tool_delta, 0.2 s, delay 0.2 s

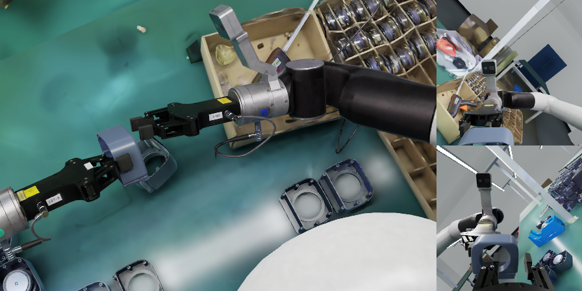R -100 834 280, -92 -24 -31, -38 75 54, 36. L -124 782 217, 87 16 47, 42 -74 -53, 7. Camera 1074, 0 96 29, 100 0 0

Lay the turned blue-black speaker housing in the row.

R500500478500500500501 L425487515518456524493
